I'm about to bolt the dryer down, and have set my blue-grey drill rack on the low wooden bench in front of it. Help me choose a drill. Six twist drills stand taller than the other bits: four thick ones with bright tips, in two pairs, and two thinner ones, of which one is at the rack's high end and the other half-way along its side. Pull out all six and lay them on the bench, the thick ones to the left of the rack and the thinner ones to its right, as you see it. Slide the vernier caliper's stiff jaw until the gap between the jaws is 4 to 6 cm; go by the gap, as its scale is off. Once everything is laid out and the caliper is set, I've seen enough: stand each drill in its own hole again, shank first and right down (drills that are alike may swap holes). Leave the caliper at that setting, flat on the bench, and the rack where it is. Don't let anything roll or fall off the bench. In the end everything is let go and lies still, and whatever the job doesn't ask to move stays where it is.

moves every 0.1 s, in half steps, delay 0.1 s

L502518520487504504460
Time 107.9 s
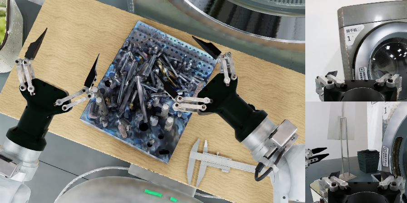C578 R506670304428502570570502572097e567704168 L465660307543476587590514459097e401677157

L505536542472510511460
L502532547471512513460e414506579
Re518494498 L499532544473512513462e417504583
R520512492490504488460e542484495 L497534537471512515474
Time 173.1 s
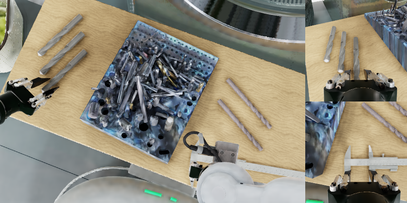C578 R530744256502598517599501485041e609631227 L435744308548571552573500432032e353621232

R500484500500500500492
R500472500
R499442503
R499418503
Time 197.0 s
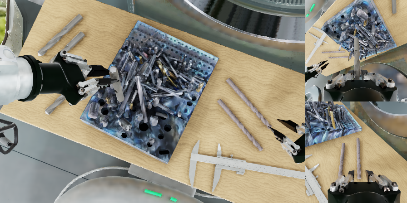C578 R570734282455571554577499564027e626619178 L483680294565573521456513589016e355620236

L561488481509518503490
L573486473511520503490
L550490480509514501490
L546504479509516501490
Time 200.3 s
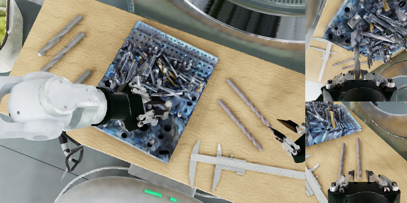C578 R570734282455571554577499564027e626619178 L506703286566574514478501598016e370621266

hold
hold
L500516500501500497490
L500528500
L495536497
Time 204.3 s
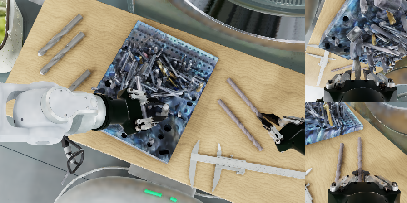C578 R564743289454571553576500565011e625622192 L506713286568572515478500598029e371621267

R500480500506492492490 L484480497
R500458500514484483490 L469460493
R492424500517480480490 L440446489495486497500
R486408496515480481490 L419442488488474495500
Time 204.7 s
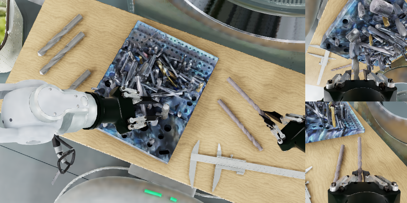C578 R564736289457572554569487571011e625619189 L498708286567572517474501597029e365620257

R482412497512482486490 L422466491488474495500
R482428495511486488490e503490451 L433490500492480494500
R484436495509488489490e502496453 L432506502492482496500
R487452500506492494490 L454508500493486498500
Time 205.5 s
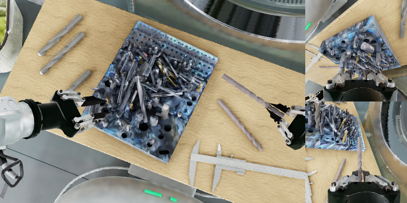C578 R560713289460572556550466580011e626613176 L471706287565571527449515585029e351622218

R493486498513476481490 L452508507496486499500
R497494499525454465490 L439508506492482496500
R495498497527448460490 L423514509491478497500
R497500497518470476490e501504497 L450510507496486499500
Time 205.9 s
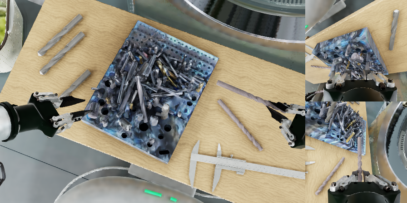C578 R560711289460572557519446582011e626612175 L460708288563571531439520577029e351622205

R494502495520462471490e501506496 L452508507495484497500
R495500497531442457490 L439508506492480494500
R496498499528450462490 L440512508492480496500
R500498500532446456490 L468506506467456483500
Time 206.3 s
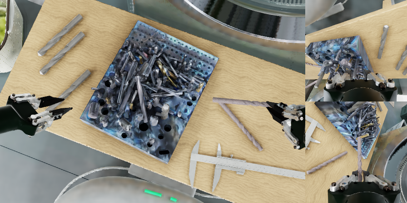C578 R560711289460572557477432570011e626611175 L449710289561571536431525568029e352622195

R497500499541428443490 L492502500441430466500
R494500495542420439490 L500500500435422460500
R496500495542422439490e499502498 L499500498435422460500e501506496
R500500500544422438490e501506496 L499500498433422460500e499494503
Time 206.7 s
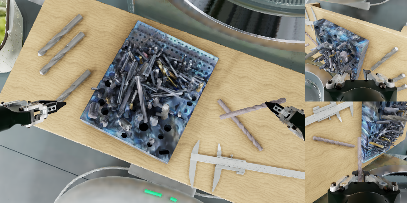C578 R560711288460572557421442518011e626610176 L448710290561570537423564505029e353626191

R498498501544422438490 L497504497431420461500
R478478505529450459490 L497502499436426461500
R455458510516476478490 L499500498441432466500
R450458509510484486490 L496502501459452477500
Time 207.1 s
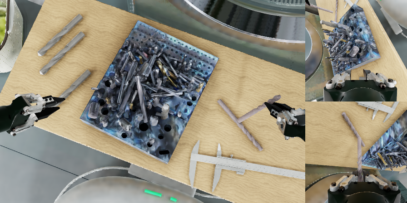C578 R558708290462572558407471476011e626609177 L447711289560571536459567437029e353626191

R449456510509484489490 L500500500466458479500
R447452510508486487490 L500500500461452475500
R439444513508484487490 L499500498458450473500
R454462508506488492490 L498500501474470485500
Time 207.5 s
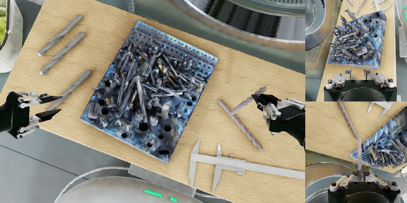C578 R548699292463572558408481465011e625605182 L448711288561571537496549413029e354628190

R459464509508490491490e496492520 L498500501474470485500
R453458510508488487490e494488527 L501500502461456476500
R437446511508484487490 L500500500456448474500
R456462507506488492490 L498500501474468485500e508528485
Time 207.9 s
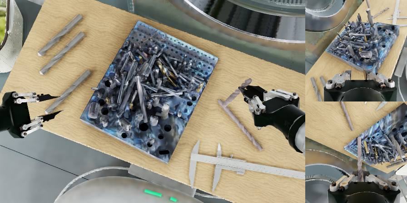C578 R540691294464572559410490458011e623601188 L448711288560571536529523407029e355631188

R459462509508488491490 L485512500492482494500e511518474
R453458510507488487490 L472524498494484495500
R439446513508484485490 L461532497492480494500
R456464507507488489490 L475522500495486497500
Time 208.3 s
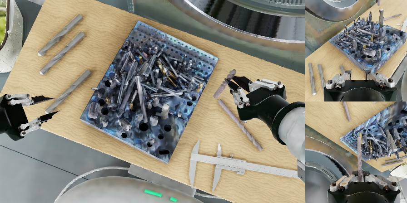C578 R532683297465573559413499451011e621596195 L443715288559571540541516410029e357634183

R462500506503494497490 L467530496495484497500
R458526507 L453540496494480494500
R456534507 L446546494492478494500
R474546504e493526544 L458548500492478496500
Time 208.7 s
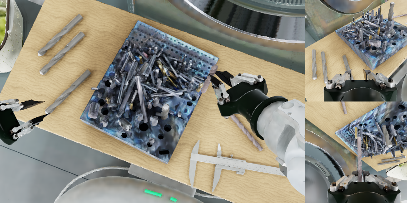C578 R524686299465572560414501449011e618595203 L435721287556570544553511416029e359636178

R490554501e501536529 L475544501494482495500
R499554498 L482538503494486495500
R500542500 L485532505497488497500
R501534497 L487524504497490499500
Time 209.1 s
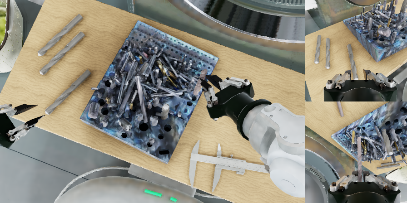C578 R523695299465572560414501449011e617600209 L432729288553570547562506421029e360638176

R500528500 L494520502497488497500
R500524500 L500516506497488497500
R500520500 L503514503497490497500
R500518500 L504510505497492497500
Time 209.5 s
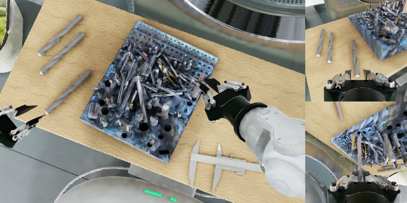C578 R523700299465572559414501449011e617602211 L431732288551570549567503426029e361641176

R502516499 L503512503497492497500
R501516497 L502512506499490498500
R500516500 L501512504497490499500
R500512500 L503506501
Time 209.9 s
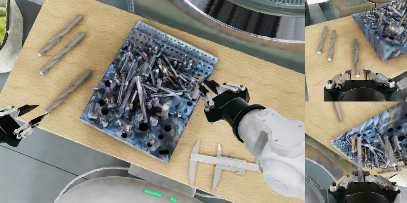C578 R523703299465572560414501449011e617603212 L432735289549571551572500430029e362643175

R500506500
hold
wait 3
R503504497
R504508492
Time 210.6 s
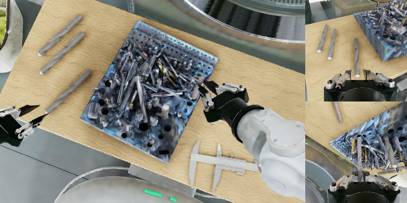C578 R523704299465572560414501448011e617604212 L432735289549571551572500431029e363644175

R504512492
R500514494
R499516498
R502512499
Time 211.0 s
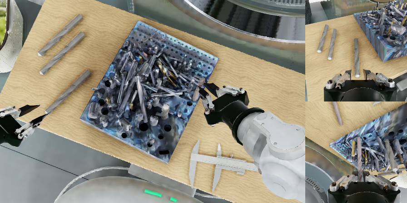C578 R523706298465572560414501449011e617605212 L432735289549571551572500431029e363644175

R502506499
R500500500
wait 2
R502510499
R502518499
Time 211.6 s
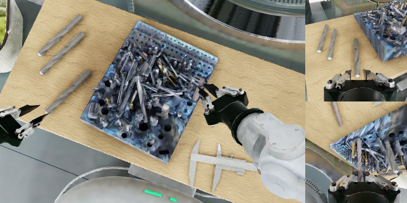C578 R523707298465572560414501449011e617606213 L432735289549571551572500431029e363644175

R501520497502500499490
R500512500
R499512498
R500514500501500502490
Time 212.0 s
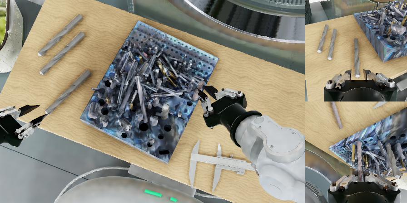C578 R523710298465572560414501449011e616608214 L432735289549571551572500431029e363644175

R500516500
R502514499
R500506500
hold
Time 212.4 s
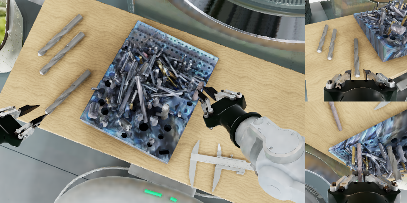C578 R524713298464571561414501449011e616609214 L432735289549571551572500431029e362645176

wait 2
R500500500502500499514 L509514510
R500500500502500499513 L518526517
R499502496500500500511 L518528517500498500500
R497502497 L509520510
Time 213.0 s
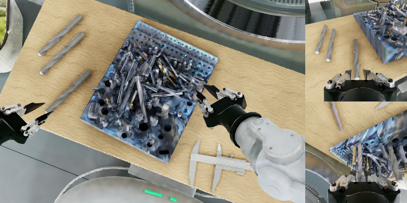C578 R524713298465571561414501449022e616609214 L435738292549570552573500431029e362648178

L506516506
L505516509
L505516509
L505514509
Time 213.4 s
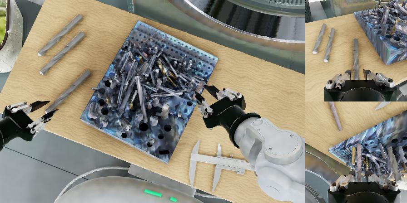C578 R523713298465571561414501449023e616609215 L437741293549570552573500432029e362651181

L502514508
L502514508
L502514508
L502508506
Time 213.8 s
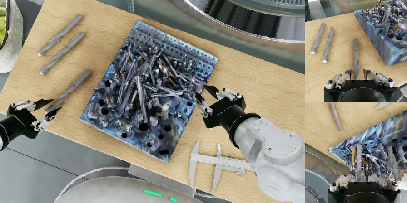C578 R523713298465571561414501449023e616609215 L438743295549570552573500432029e363653183

L499506503500498500472
L496504501500498500472
L496502499500500500482e495492506
L497502499500500500486e494492506
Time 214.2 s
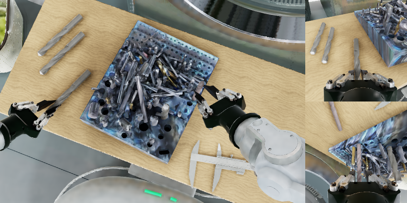C578 R523713298465571561414501449023e616609215 L439744295549570552573500432016e363654183

L497502499501500502486
L497502499500500500486
hold
hold
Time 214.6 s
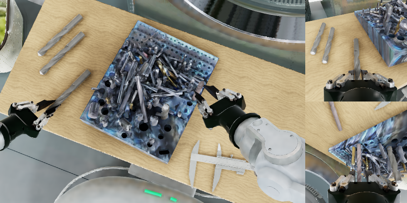C578 R523713298465571561414501449023e616609215 L438744296548570553573500432016e362653184

hold
hold
L500476500504512505490
L500448500508524512490
L504422505512524511490
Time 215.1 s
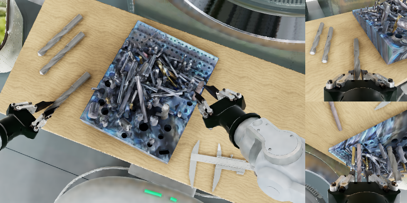C578 R523713298465571561414501449023e616609215 L437740295549572549568504426016e360649185

L508416506511522507490
L508418504510520505490
L508440506508512504490
L508442504508512504490
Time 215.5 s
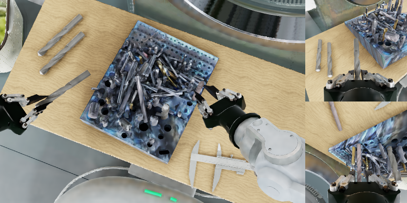C578 R523713298465571561414501449023e616609215 L437727295552572547558511419016e357641185

L509430501508518504490
L506416506510520505490
L506440506508514504490
L506442505509514503490
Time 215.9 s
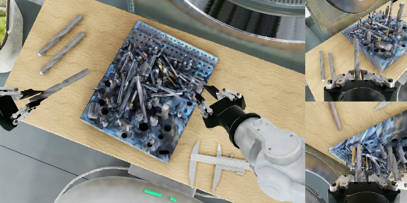C578 R523713298465571561414501449023e616609215 L437715295554572544548516414016e357637184

L507430502510516505490
L506416505511518507490
L508442504508514504490
L506444505508514504490
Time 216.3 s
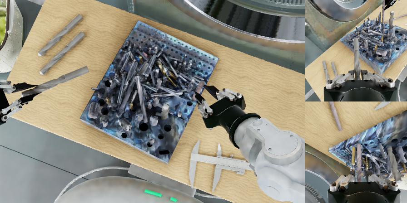C578 R523713298465571561414501449023e616609215 L437703295556572541538522410016e357634184

L506432500508518504490
L506418505512518505490
L506444505509512503490
L505444503510516505490e495490510
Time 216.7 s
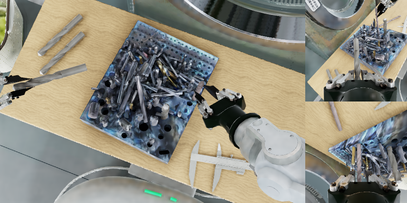C578 R523713298465571561414501449023e616609215 L437691295558572539528527408016e356634185

L506432500510522505490
L502434506512520505490
L500466506536542520490
L501486504561570533490
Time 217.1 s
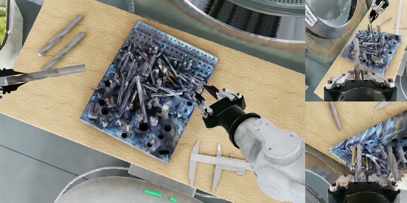C578 R523713298465571561414501449023e617609214 L437681296559572536505541409016e355633187

R508482487 L506496498564582539490
R515464474 L504496499564580539490
R530456463497508509500 L504494501559572534490
R540460454491516518500 L506494500553562528490
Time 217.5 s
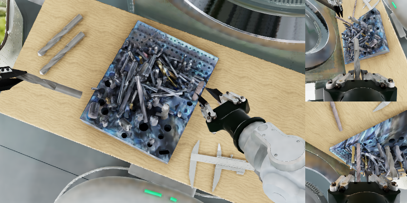C578 R526708293463571561414499450023e619607207 L437681296559573535445568451016e355633187

R545468457490518516500 L508494500544552522490
R547494464490518516500 L510494497540550521490
R554520464489518518500 L510494497543554524490
R560532464488518516500 L506498492542556527490e492324509
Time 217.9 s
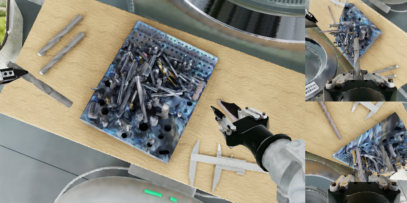C578 R534706285462571559410484460023e624609189 L437680298559571537424565496016e355628187

R563536468489520518500 L507502487552570534490e499380511
R563538468486524521500e509538414 L510502486561582540490e502448508
R550530478490520514500e504530438 L510500486547566529490e501482504
R528510495480540529500 L538498480531550520490
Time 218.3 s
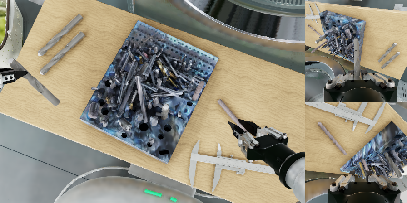C578 R544713278461571558408470475023e626614176 L437680297559572536422541547016e354612189

R509498503467562550500 L564496478516534510490
R508498506476546537500 L561492481508522504490
R506498506479540532500 L560492483508518504490
R506498505473550540500 L566494484510518505490
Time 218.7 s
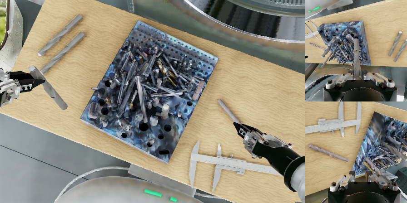C578 R544713278461571558420442516023e626617173 L447680294561573532429532563016e353612195

R506498505473552542500 L579492477509522503490
R506498505473554542500 L577490478509522503490
R506498505471554542500 L578490480512522505490
R503496503471552542500 L577490478512522505490
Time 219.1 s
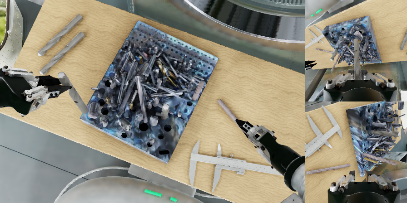C578 R544713278461572558456430556023e626619172 L462679291562573528438525574016e351614206

R503496503471552542500e500520485 L579490477509522503490
R504496505471552542500e500520485 L577490478509522503490
R506494506473552542500 L575492479511522503490
R507494508475554541500 L573492479511522503490
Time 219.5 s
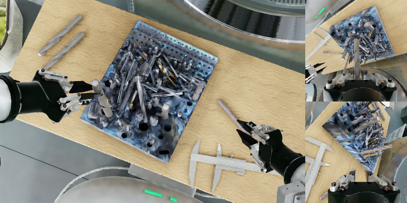C578 R544713277460572557498437578023e626621170 L475678288563573524447519583016e351617220

R508498506471554542500 L575490479509522503490e517524595
R503496503471552541500 L573490479509522503490e524522597
R524508497482538529500 L573494477511522503490
R539520484489522518500 L573496477511522503490
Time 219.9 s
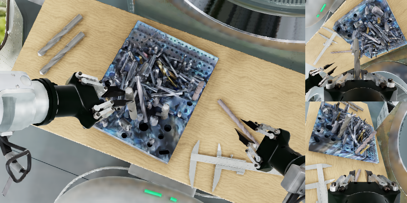C578 R544713277459571557546462580023e626623167 L492677284565574520461510591016e356621241

R554530477488518514500 L573496477509522503490
R559534473490518514500 L562514483509520503490
R562538470490518516500 L553532488511520503490
R565540465488520516500 L546546486509520503490
